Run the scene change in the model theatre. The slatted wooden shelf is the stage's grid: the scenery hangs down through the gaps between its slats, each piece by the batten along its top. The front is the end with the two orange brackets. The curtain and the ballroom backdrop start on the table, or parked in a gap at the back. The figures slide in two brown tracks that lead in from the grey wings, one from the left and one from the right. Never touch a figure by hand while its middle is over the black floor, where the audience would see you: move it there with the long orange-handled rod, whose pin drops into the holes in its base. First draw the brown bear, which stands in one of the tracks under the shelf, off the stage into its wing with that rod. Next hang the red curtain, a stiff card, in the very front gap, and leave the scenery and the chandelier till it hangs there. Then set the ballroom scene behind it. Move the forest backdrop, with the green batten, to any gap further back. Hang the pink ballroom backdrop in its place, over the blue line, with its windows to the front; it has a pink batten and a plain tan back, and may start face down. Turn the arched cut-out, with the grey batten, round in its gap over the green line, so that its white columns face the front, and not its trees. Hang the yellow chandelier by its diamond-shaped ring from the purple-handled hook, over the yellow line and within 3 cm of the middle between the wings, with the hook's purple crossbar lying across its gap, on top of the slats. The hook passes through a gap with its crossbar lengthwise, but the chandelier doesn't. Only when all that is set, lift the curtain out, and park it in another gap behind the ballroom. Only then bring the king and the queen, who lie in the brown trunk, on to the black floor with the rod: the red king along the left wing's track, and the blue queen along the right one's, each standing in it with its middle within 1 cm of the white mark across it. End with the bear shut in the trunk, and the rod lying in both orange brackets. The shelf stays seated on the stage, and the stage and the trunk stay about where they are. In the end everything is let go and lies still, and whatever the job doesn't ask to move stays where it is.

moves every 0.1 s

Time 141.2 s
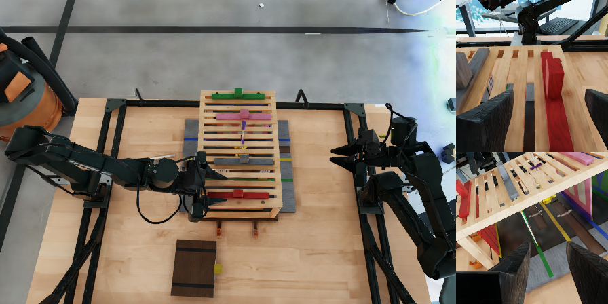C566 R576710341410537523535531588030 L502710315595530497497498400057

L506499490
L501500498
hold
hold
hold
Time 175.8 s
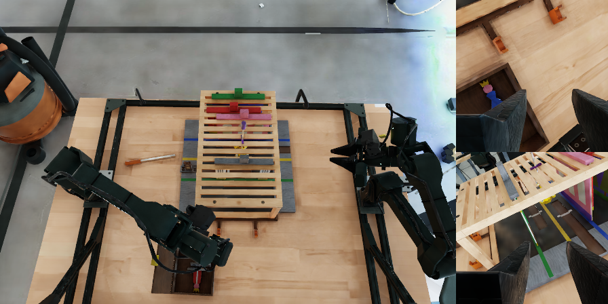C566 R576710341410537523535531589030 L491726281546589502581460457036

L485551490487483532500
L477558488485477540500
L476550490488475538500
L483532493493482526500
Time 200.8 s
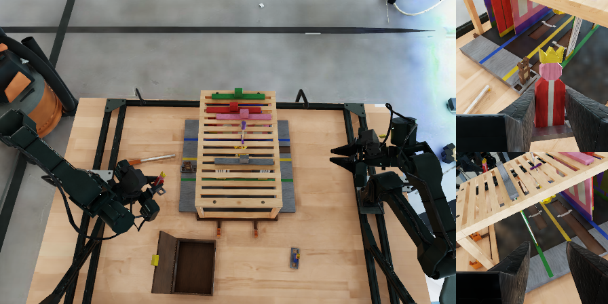C566 R576710341410537523535531589030 L451724327568554551561498421023

L501508497500497500500
L501517495500496500500
L501524493500494498500
L499529493500493497500
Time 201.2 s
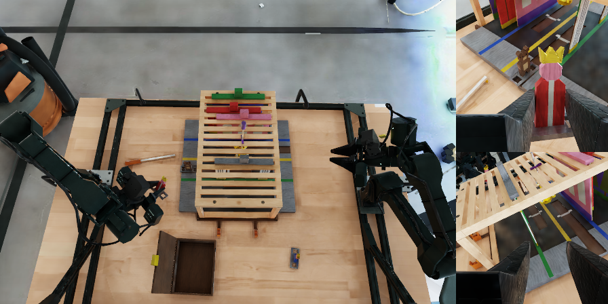C566 R576710341410537523535531589030 L451731325565552555566498425023

L497532493501493496500
L495533495502493495500
L493532498502493494500
L492529500502494493500
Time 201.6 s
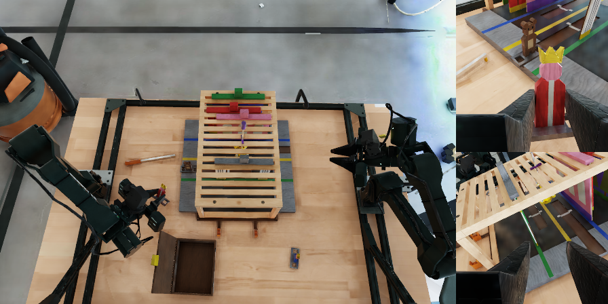C566 R576710341410537523535531589030 L449744324563546562572494431023

L491525501503496493500
L492520502502498494500
L494514502501499495500
L496508503502499497500
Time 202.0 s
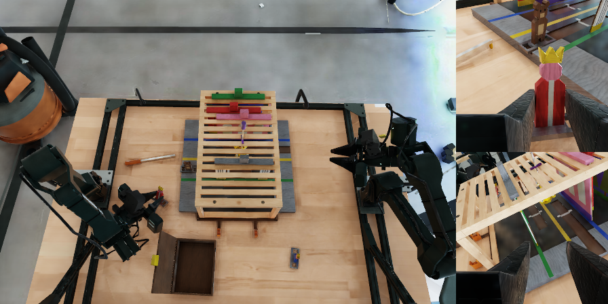C566 R576710341410537523535531589030 L446751325565539565574490433023

L498503501
hold
hold
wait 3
L500503499500500500508
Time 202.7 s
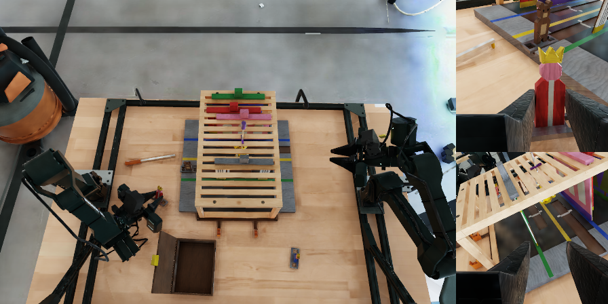C566 R576710341410537523535531589030 L446751325565538566574490433023

L500506499
L500506499
L500506499
L500505500
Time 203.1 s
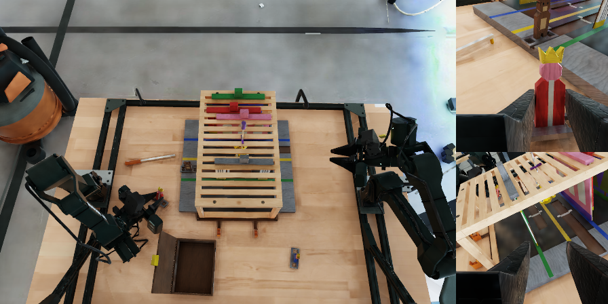C566 R576710341410537523535531589030 L446753325565538566574490433024

L499505500
L499505500
L499505500
L499503499
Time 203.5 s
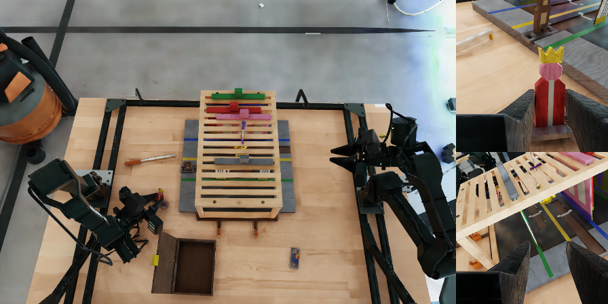C566 R576710341410537523535531589030 L446755325565538566574490433024

L498502497
L497502496
L498502498
L498502497
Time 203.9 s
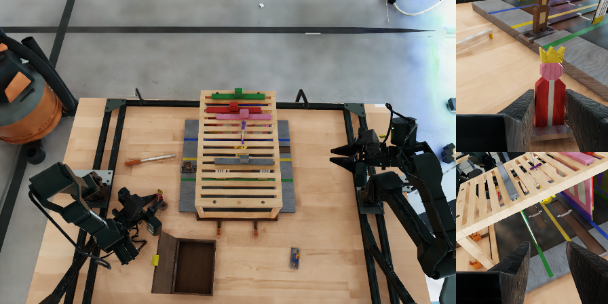C566 R576710341410537523535531589030 L445755324566537566573489433024

L497502497
L497502496
L498502498
L499502499499500502516
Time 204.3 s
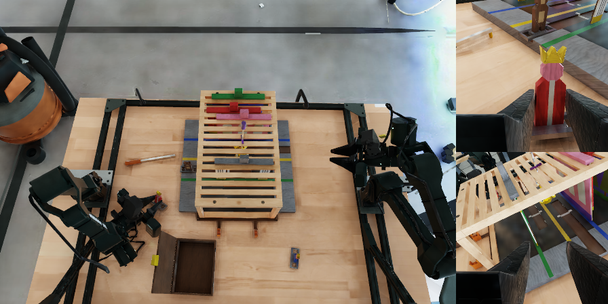C566 R576710341410537523535531589030 L444756323565537566574489433026

L499502499499500501516
L498502500500499501511
hold
hold
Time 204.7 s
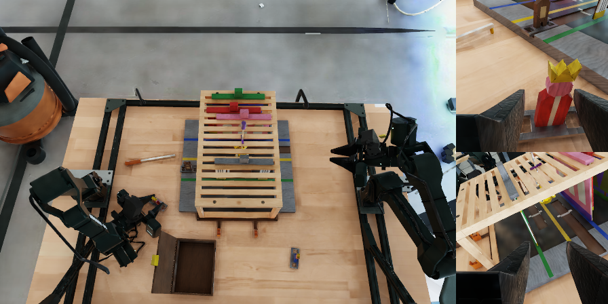C566 R576710341410537523535531589030 L444756322565538566574490434039

hold
hold
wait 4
L499498498
L497497497
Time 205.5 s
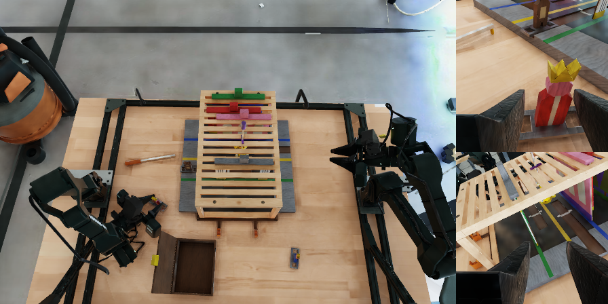C566 R576710341410537523535531588030 L444756322564538566574490434039

L496498496
L497498496
L497498497
L497499497
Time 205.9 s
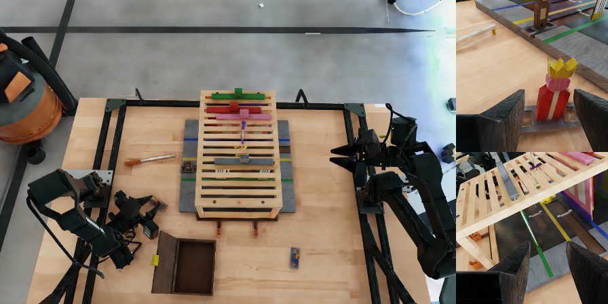C566 R576710341410537523535531589030 L442755321565538566574490434039

L497499496
L497498496
L497498497
L497498497
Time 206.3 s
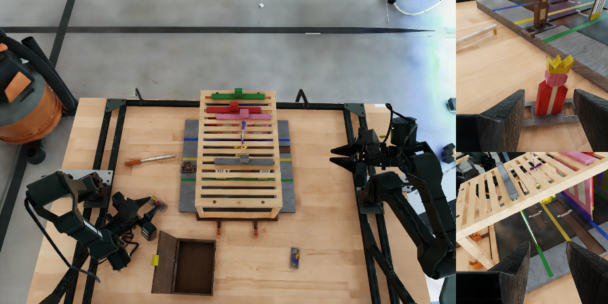C566 R576710341410537523535531589030 L441754320565538566574490434039

L497499497
L497499496
L498498496
L498499498
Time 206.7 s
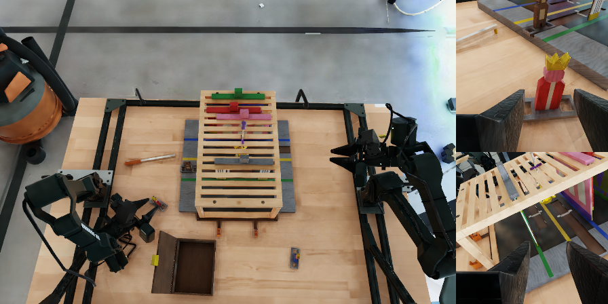C566 R576710341410537523535531589030 L440754318565538566574490434039

hold
hold
hold
L500496499499501502500
L500487496498502504500
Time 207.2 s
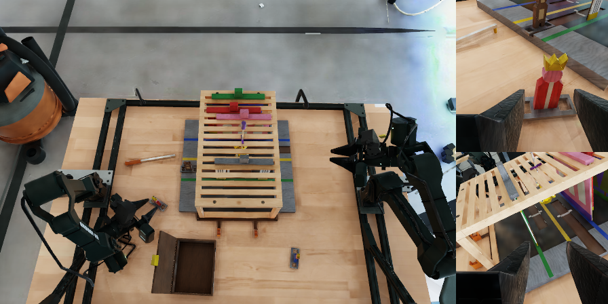C566 R576710341410537523535531589030 L440752318565539565574490433039

L499476496497503506500
L498470497496504507500
L497472499496504506500
L497481500497503504500
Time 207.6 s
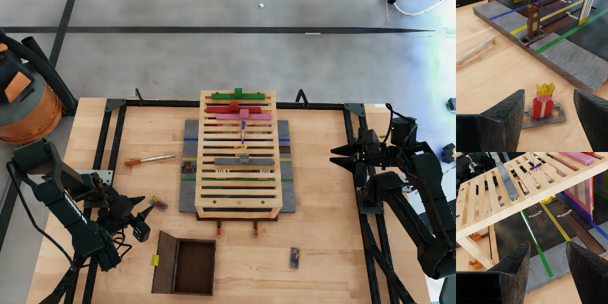C566 R576710341410537523535531589030 L439742317564548560571493430039

L498492501
L500498500
hold
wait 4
L502500502499499500500
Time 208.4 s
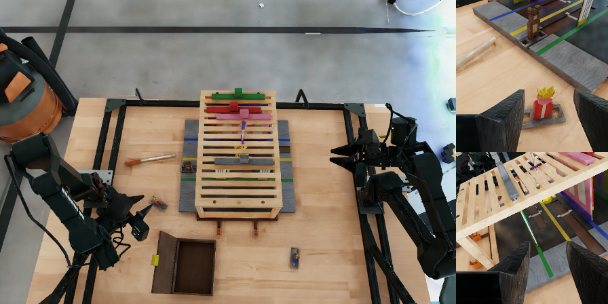C566 R576710341410537523535531589030 L439741317564549560571493430039

L506501507497496500500
L513501515495492499500
L518501523493489497500
L521497530492487495500
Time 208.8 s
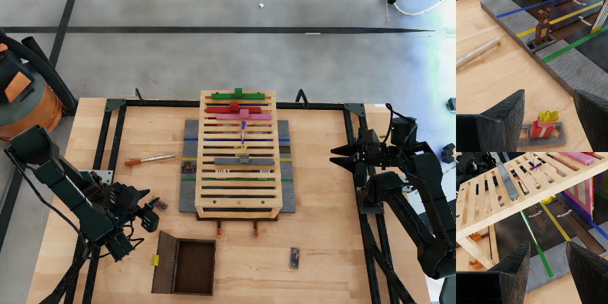C566 R576710341410537523535531589030 L444741324557553563579486440039

L521494536493486493500
L519490539495486492500
L515488538497488492500
L510488533499490493500
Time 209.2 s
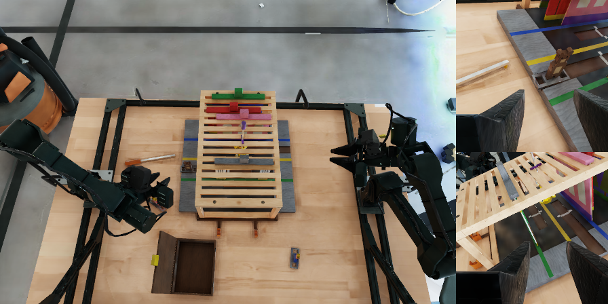C566 R576710341410537523535531589030 L451738338550552569586475456039

L504493522501493496500
L501497509500497498500
hold
hold
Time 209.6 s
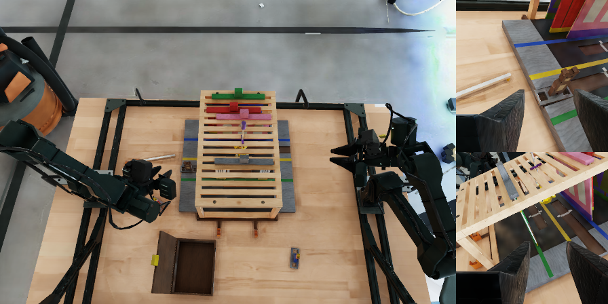C566 R576710341410537523535531589030 L452736342549551571587473460039

hold
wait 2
L503502501501500501500
L512507501504502504500
L521515502507504508500
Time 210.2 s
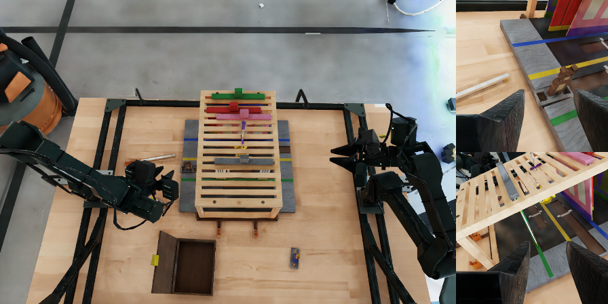C566 R576710341410537523535531589030 L455739342548550572588478457039

L527521505509505511500
L526524507510504512500
L522522508509503510500
L514515506506502507500
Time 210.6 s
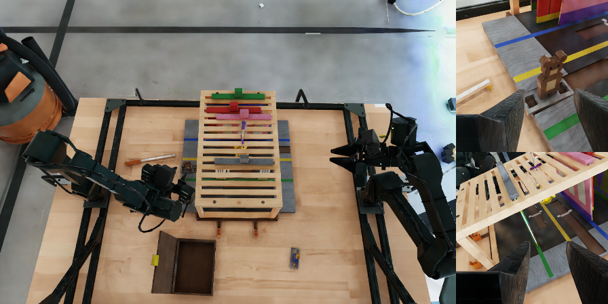C566 R576710341410537523535531589030 L464747345545548575587496451039

L506507503502501503500
L502501500
hold
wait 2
L502502503
